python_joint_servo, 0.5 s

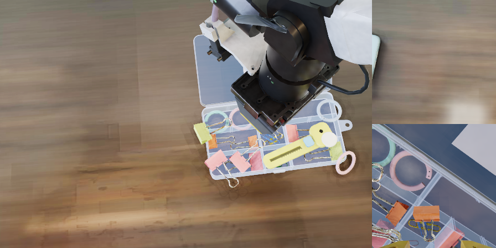R joints 39 108 77 -54 0 1, 281 -78 67, 6 6 -100, 63 -78 -1, 26. L joints 14 76 97 -84 7 12, 270 354 322, 48 -1 -88, -1 -100 1, 94. Camera 12 17 707, 37 1 -93, -7 -100 -4
right.servo_j([0.686, 1.881, 1.342, -0.943, 0.001, 0.009])
right.gripper.move(0.026)
left.servo_j([0.238, 1.322, 1.698, -1.463, 0.127, 0.214])
left.gripper.move(0.094)

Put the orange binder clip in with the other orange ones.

right.servo_j([0.701, 1.912, 1.326, -0.909, 0.007, -0.013])
